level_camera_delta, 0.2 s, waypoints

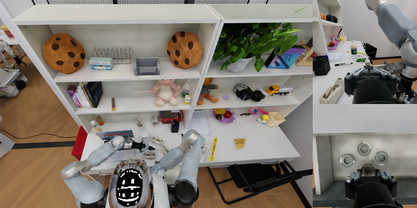R 32 1381 313, 0 100 0, 100 0 4, 40. L 2 1129 492, 96 26 -8, -8 0 -100, 3. Camera 1288, 1 75 66, 100 -2 0

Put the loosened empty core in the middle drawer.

R499508499500500500460 L500500500500500500497
